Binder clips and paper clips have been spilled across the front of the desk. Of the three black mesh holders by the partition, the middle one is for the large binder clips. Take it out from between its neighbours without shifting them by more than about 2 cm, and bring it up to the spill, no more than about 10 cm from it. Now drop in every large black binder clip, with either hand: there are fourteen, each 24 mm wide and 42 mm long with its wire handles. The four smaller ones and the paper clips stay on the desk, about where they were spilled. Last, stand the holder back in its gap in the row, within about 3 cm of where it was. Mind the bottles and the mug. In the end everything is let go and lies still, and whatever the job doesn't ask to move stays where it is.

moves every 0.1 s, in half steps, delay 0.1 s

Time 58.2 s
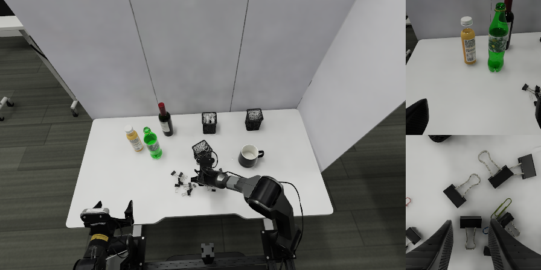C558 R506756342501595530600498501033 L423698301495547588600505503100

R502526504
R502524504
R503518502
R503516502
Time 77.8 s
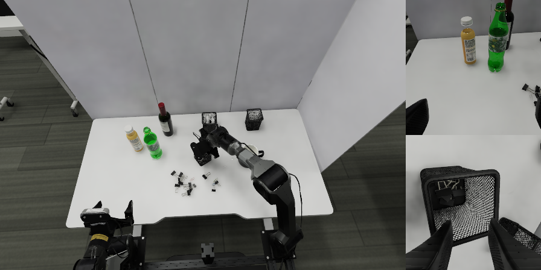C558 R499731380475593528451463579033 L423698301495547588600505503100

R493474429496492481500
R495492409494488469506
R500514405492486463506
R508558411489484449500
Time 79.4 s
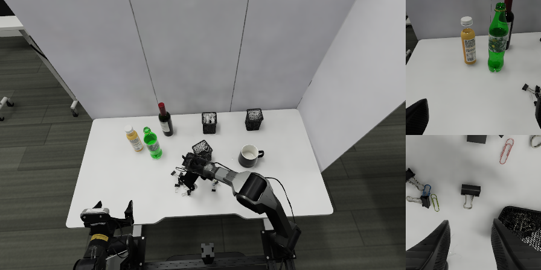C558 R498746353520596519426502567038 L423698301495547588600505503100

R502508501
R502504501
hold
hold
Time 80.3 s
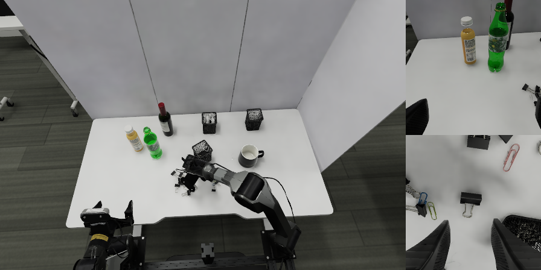C558 R498751353521596519425503566038 L423698301495547588600505503100

R499546502
R499534502
R499524502
R501516503
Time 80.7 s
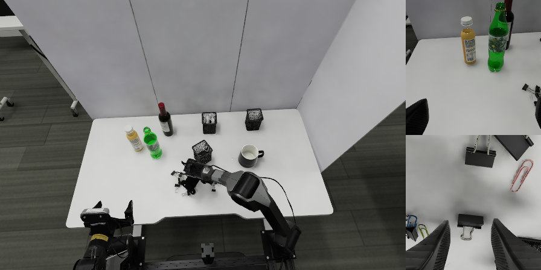C558 R498759353521596519425503566038 L423698301495547588600505503100

R501510503
R501506503
R502504501499502502478
R502502501499502502478
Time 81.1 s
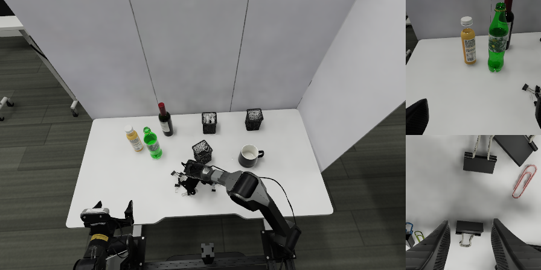C558 R498761354520596519425502566034 L423698301495547588600505503100

R502502501500502500487
R501502498500502500492
R501502498500502500492
R501502498500500500492
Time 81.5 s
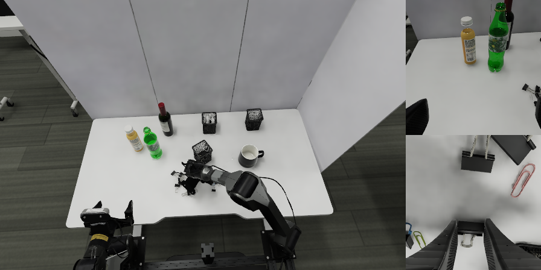C558 R498761354520596519426502567024 L423698301495547588600505503100

R503488499
R503476499
R503450499
R501422498
R501412498
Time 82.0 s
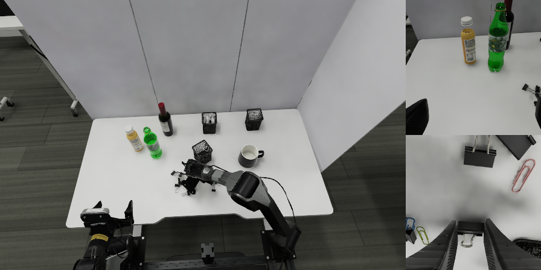C558 R499758354521596519426503567024 L423698301495547588600505503100

R496414499
R496440499
R497464498
R497480498
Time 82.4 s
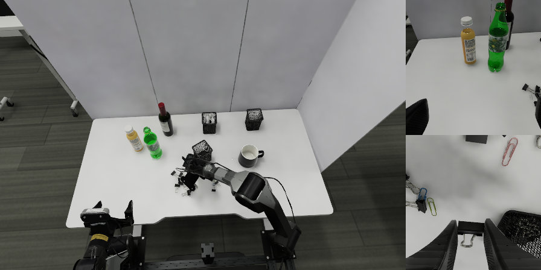C558 R499748354521596520426502567024 L423698301495547588600505503100

R494484498
R494484498
R494484498
R496486499
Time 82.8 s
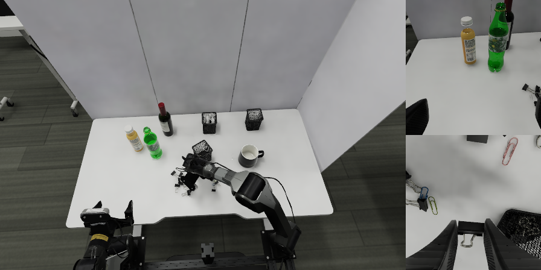C558 R499748354521596519426503567024 L423698301495547588600505503100

R496490499
R498494499
hold
hold
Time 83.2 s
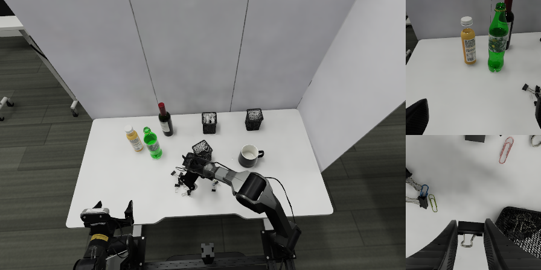C558 R498746354520596519426502567024 L423698301495547588600505503100

hold
hold
R497482508501516513483
R495462514504532527490
R495434525505552545490
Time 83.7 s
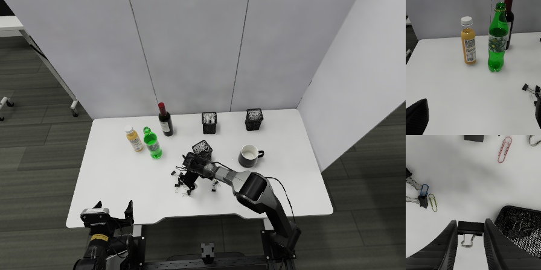C558 R499744354517597519429499571024 L423698301495547588600505503100

R491418535508566556490
R488420550507572563490
R487426561506574565490
R487450569505564557490
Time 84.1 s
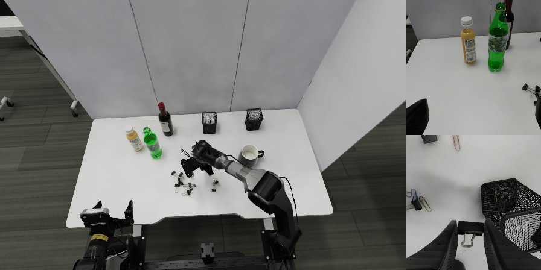C558 R499730360494598520464479591024 L423698301495547588600505503100

R486468570504552547490
R486492587506546541490
R486508605508546542490
R489520583506532531490
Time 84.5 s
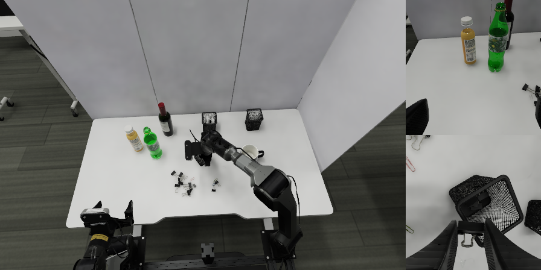C558 R498727370479595525492473596024 L423698301495547588600505503100

R493524553503518517490
R492518526503508507514
R491510513502504504510
R492504512502502504507 L506500523484504491460
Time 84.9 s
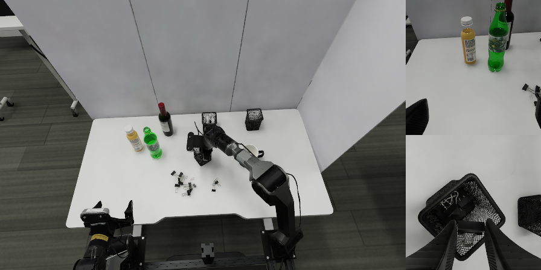C558 R499730378475592529505472596034 L423698301495547588600505503100

R493500510 L513500548470508484460
R500490507502504504500 L531510582453512480460
R507482505502504504500 L545516604444514479470
R534480499503516509500 L566538613441514484483
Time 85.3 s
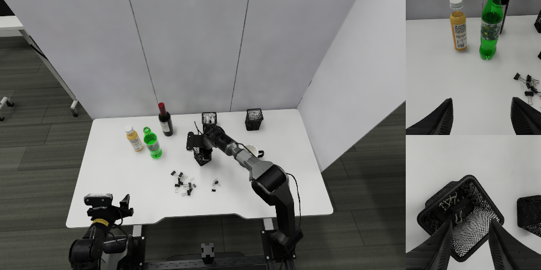C558 R498729378474592529505471596034 L426699308504564576600498497047

R562480494503526514500 L584554614440512488495
R604482489501548523500 L593576601447506500500
R630480487503564531500 L599590590451506505500
R644470488506578538540 L606604568456508508500
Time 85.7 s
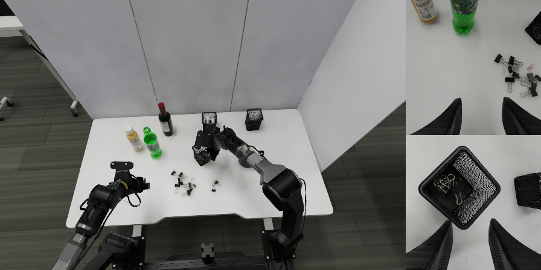C558 R511726375473590533522472593034 L439709325513587548599490491037

R647460491506586541540 L604610554458508512500
R646456486507590543540 L603620537463508516500
R645458480507592546534 L601624526469508517500
R634470471508586544521 L584610529478506514500
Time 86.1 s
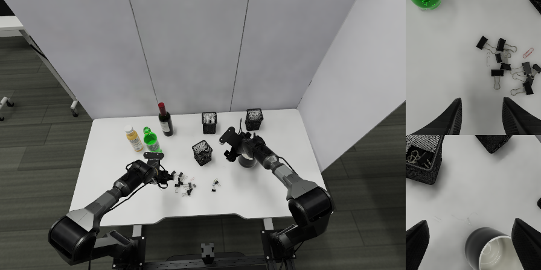C558 R539719369475583550573482566091 L458731334506598520599497487037

R626476465509582543508 L568594535486504510500
R600486467509568536500 L541566528495502504500
R582490472510556528500 L522550517
R549496485508534517500 L509528508
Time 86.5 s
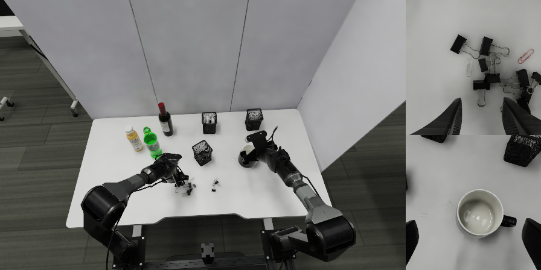C558 R557716362482577561595498530099 L466744338502599514599500486037

R524498497506516509500 L503514502
R508500506505504503500 L499508497
R504500505 L498506496
R504500505 L497506493
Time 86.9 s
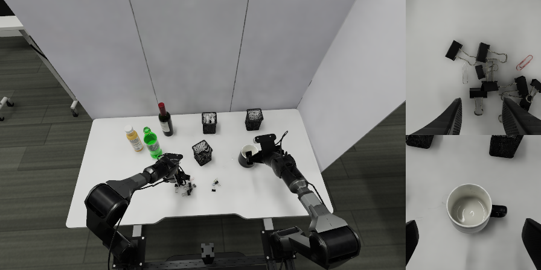C558 R560715361483575564597501524099 L467745339503599515599499486037

R501502506 L497506493
R501502506 L499506494
L499504497
hold
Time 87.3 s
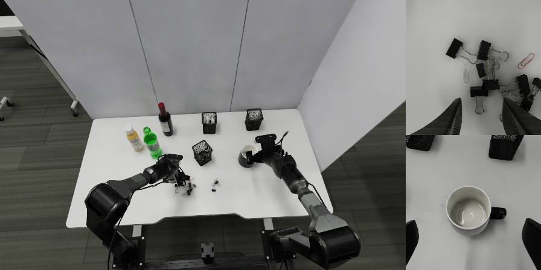C558 R560715361483574565597501524099 L467746338502599514599500486037

hold
hold
L495496514498474499500
L491494528498450499500
L484488545498420499500
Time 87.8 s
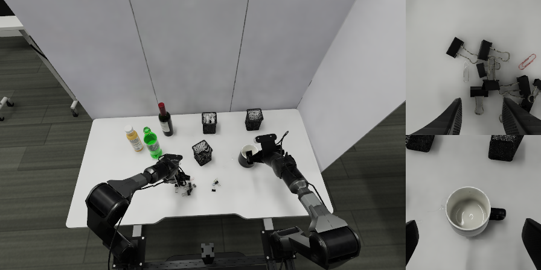C558 R560715361483574565597501524099 L467746339502599514600499492037

L477484555497402501500
L472482556497392501500
L467482555497390501500
L468484546499402502500
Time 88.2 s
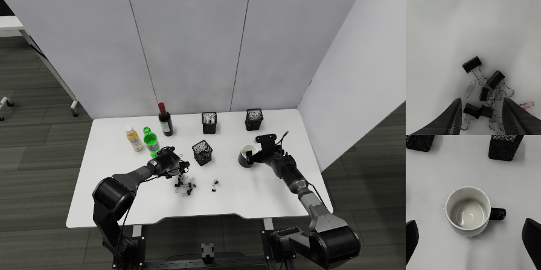C558 R560715361483574565597501524099 L466745349495599513587498549037

L471484538501414503500
L480502522501446503500
L485516511499472502500
L491516503499490502500
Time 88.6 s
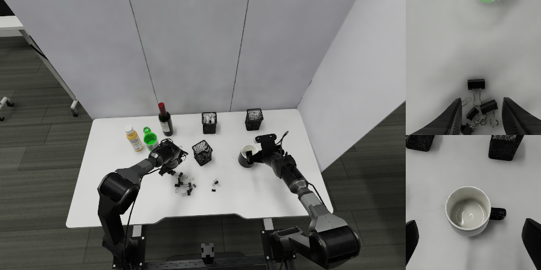C558 R560716361483574565597501524099 L463745354490599510565499576037

L495508504
L495500504
L493498503
L493498503
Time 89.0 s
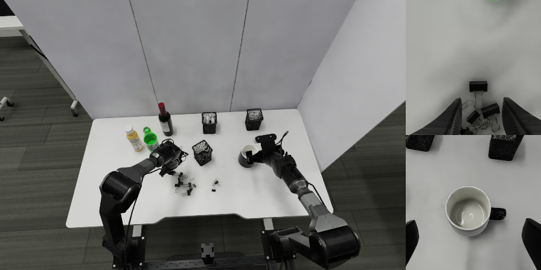C558 R560716361483574565597501524099 L463746354489599509563500577037

L494498501
L494498501
L496498502
hold
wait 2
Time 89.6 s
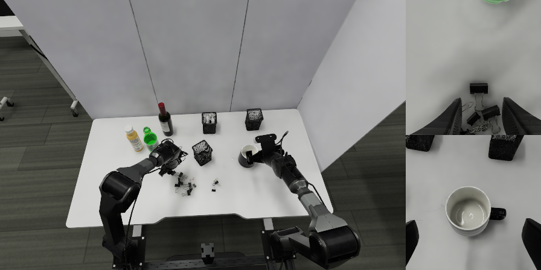C558 R560716361483574565597501524099 L462746354489599509563500578037

hold
L499528502500498500500
L499556502
L497568501
L498568499
L498552499
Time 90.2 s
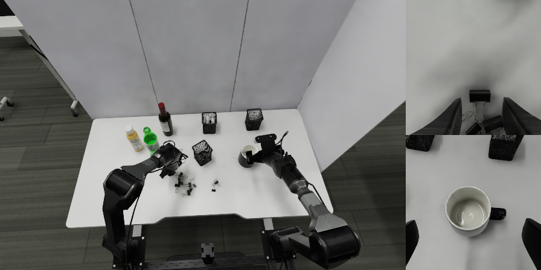C558 R560716361483574565597501524099 L462754354488599509563500578037

L500540500
L499528497
L499522497
L498516496
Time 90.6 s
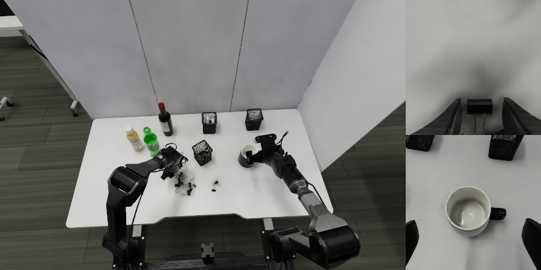C558 R560716361483574565597501524099 L462760355489599509562500578037

L498512496
L498510496
L499508494
L499506494
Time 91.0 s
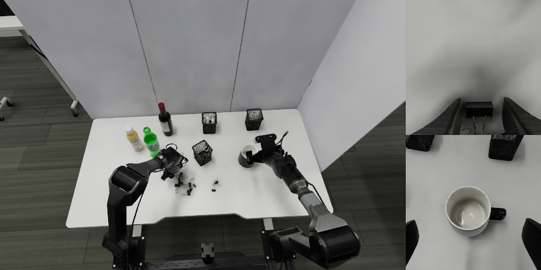C558 R560716361483574565597501524099 L462761355489599509562500578037

L499506494
L498506496
L498504496
hold
hold
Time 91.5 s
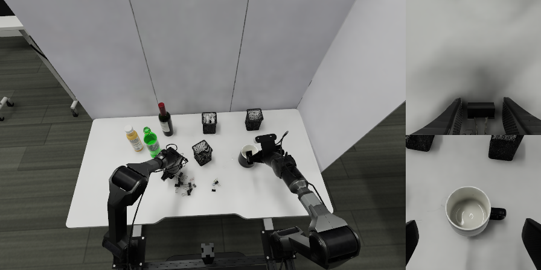C558 R560716361483574565597501524099 L462761354488599509562500578037

L499498497
L499494497
L499494497500498500479
L499494497500498500479
L500494500501498498490
L502494501501500498493
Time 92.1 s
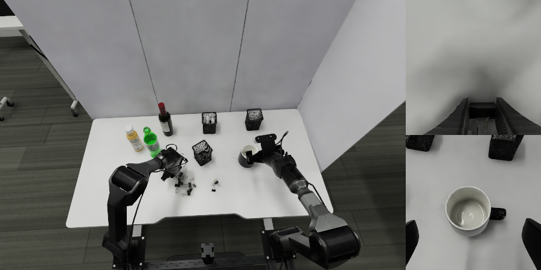C558 R560716361483574565597501524099 L462761354488599509562500579023

L502494501501500498493
L502496501500500500493
L502484501
L501472503
L501458503
L502450501
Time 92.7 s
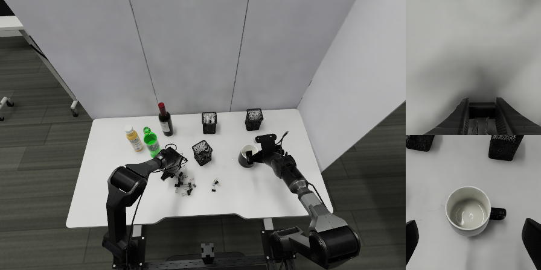C558 R560716361483574565597501524099 L461758354488599509561500579023

L503430502
L503414502
L503432502
L502460501
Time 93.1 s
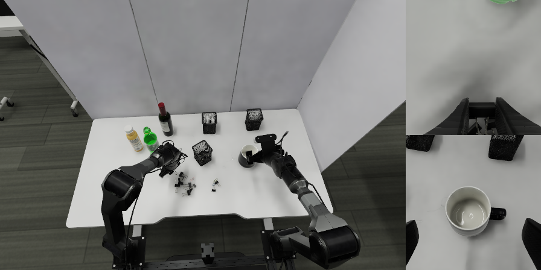C558 R560716361483574565597501524099 L461747355488599510561499579023

L503486499
L504494501
L504494501
L504494501
L503494502
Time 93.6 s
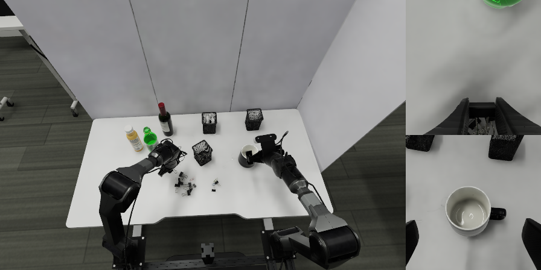C558 R560716361483574565597501524099 L461746354488599509561500579023

L503494502
L502496501
hold
hold
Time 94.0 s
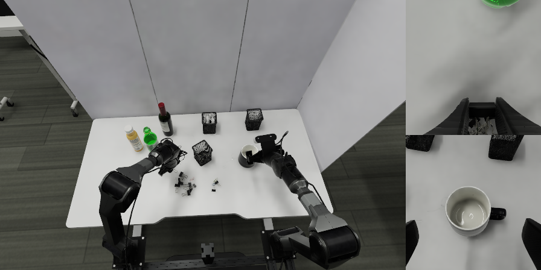C558 R560716361483574565597501524099 L462746355488599509561500579023

L518486512505520496484
L537474528509540494490
L558456542516562491490
L574444551521576490490
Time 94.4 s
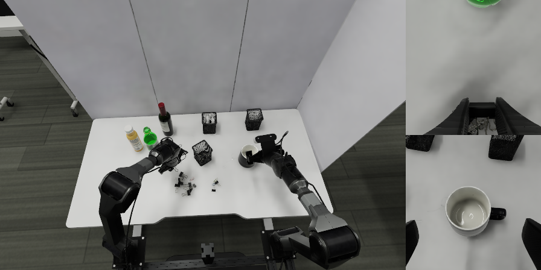C558 R560716361483574565597501524099 L465742357492599513574497568023

L583436552525584493490
L587434553527586492490
L595442556529586493490
L599450558529586493490
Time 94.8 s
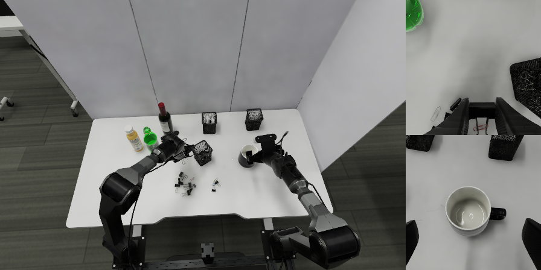C558 R560716361483574565597501524099 L475734363503597524594489532023

L603472561528580495504
L603496561524574497500
L583520549517552497490
L563534536511532498490
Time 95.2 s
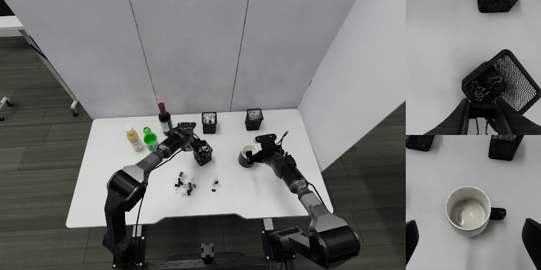C558 R560716361483574565597501524099 L491729374520592532597485483024

L537530520507514497514
L521518512504506498510
L513506509504502498506
L509500508
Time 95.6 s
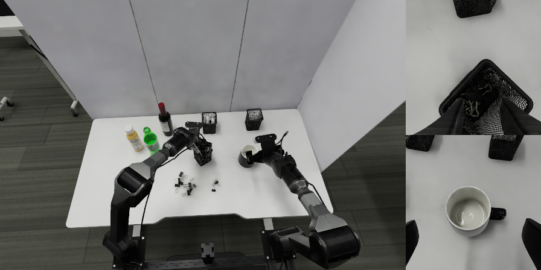C558 R560716361483574565597501524099 L494733375522592532596485478034

L501488481502512501500
L493476457501522503500
L479488408499548512500
L467506371496570519500
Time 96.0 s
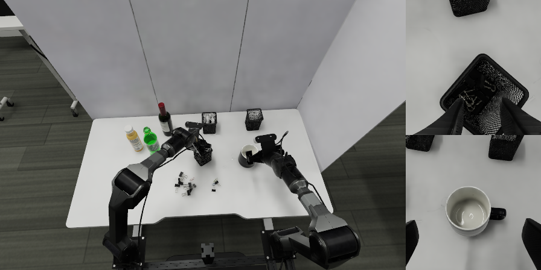C558 R560716361483574565597501524099 L492729370523592530594487468034

L464536359495586525505
L466550363495594528505
L464558369495598525500
L463560370496600524500
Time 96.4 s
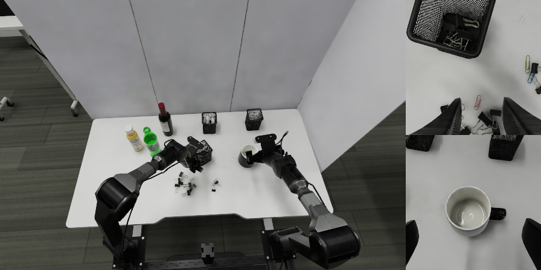C558 R560716361483574565597501524099 L484735346520597514567497426038

L464552386495590518500
L467544402495578514500
L481540443498548506500
L494540474500524500500
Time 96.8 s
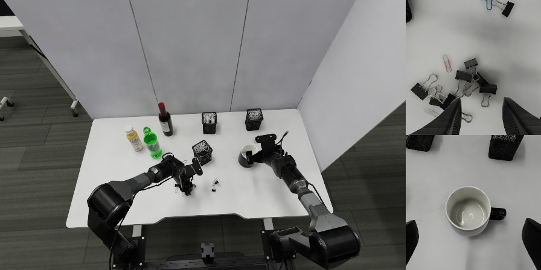C558 R560716361483574565597501524099 L478741331514599502531498405038

L502528494501508498500
L503520499
L501516498
L499514497
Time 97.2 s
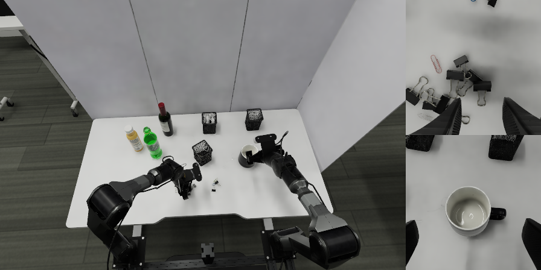C558 R560716361483574565597501524099 L478744330515599502525498403038

L499514497
L499514497
L499512497
L499506497
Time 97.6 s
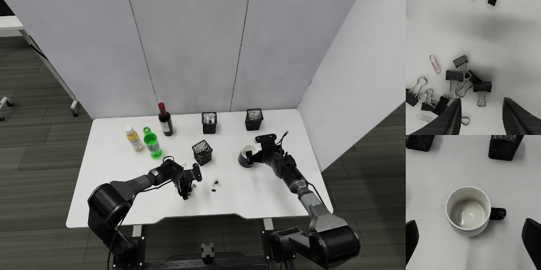C558 R560716361483574565597501524099 L478745330515599502525498403038

hold
hold
hold
L504520498503500499500
L509542494506502502500
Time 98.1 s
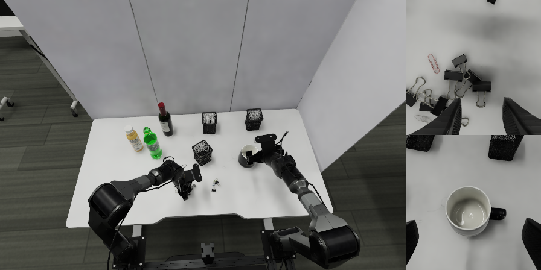C558 R560716361483574565597501524099 L478746329515599502525498403038

L508550496
L504548501
L499538504
L498532506
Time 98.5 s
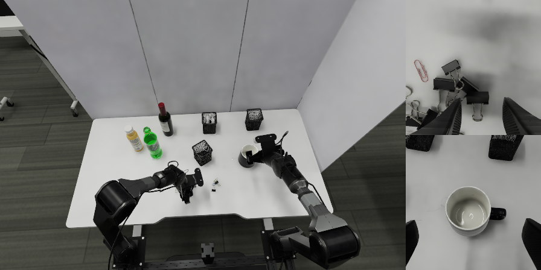C558 R560716361483574565597501524099 L479753328514599503523499403038

L498526503
L498524503
L498520503
L498516503
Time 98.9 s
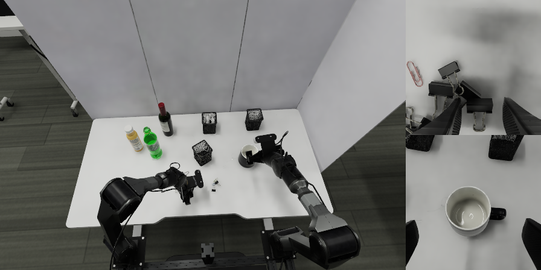C558 R560716361483574565597501524099 L479758328514599504524500403038

L498510503
L498506503
L498504503500500500478
L498502503500500500478
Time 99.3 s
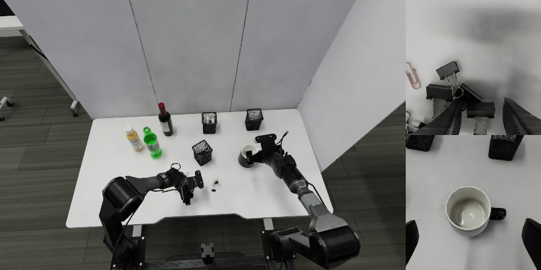C558 R560716361483574565597501524099 L479760329514599504524500403028

L498502503500500500489
L496502502500500500493
L496502502500500500493
L497502501500500500493
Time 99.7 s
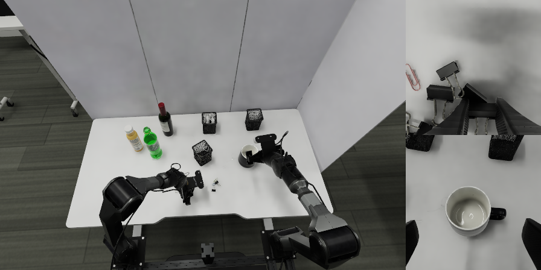C558 R560716361483574565597501524099 L479760329514599504523500403024

L498488499
L498476499
L498448499
L497424501
